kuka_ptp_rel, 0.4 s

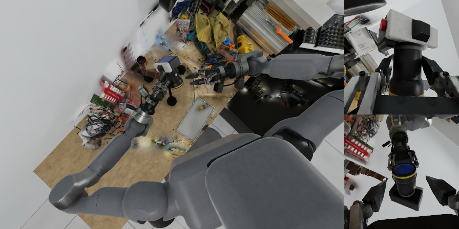R joints -120 -21 51 114 -58 -3 56, 356 -61 371, 16 99 4, -60 6 80, 77. L joints 16 -29 56 -116 -120 -24 42, 403 2 401, 46 -78 43, -62 7 78, 50. Camera 172 95 1094, 11 -5 -99, -39 -92 0

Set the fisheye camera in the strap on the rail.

R: PTP_REL {A1 -3.99, A2 -5.05, A3 3.56, A4 0.63, A5 3.46, A6 -3.64, A7 -2.39}
R: GRIP(75.8)
L: PTP_REL {A1 -0.04, A2 -0.01, A3 -0.02, A4 -0.04, A5 -0.02, A6 0.00, A7 -0.08}
L: GRIP(8.8)
